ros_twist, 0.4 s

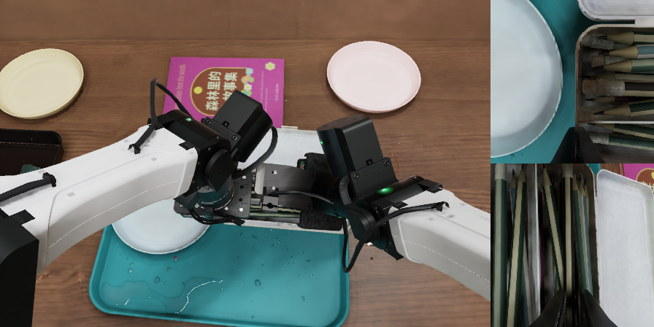R 337 -49 104, 48 45 -75, 86 -10 49, 11. L 312 62 91, 23 1 -97, -6 -100 -3, 2. Camera 1 -14 729, 52 5 -85, 4 -100 -4

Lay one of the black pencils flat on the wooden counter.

right_twist: {linear: {x: 0.000, y: 0.000, z: 0.000}, angular: {x: 0.00, y: 0.00, z: 0.00}}
right_gripper: {position: 0.011}
left_twist: {linear: {x: 0.000, y: 0.000, z: 0.000}, angular: {x: 0.00, y: 0.00, z: 0.00}}
left_gripper: {position: 0.000}
